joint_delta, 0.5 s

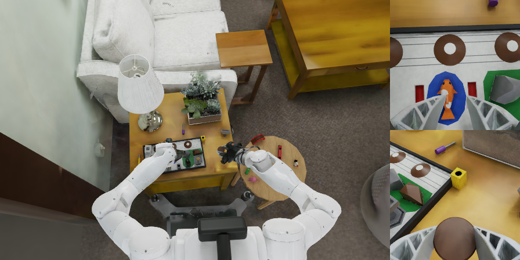R joints -62 -41 31 -88 50 20 10, 473 -110 87, 50 53 -69, 65 -75 -10, 38. L joints 50 -48 -25 -89 -111 36 55, 475 151 69, 32 -6 -95, 2 -100 7, 22. Camera 17 59 1433, 40 -2 -92, -7 -100 -1

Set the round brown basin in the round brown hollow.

R503477569602712522698489 L594683488346699347121518
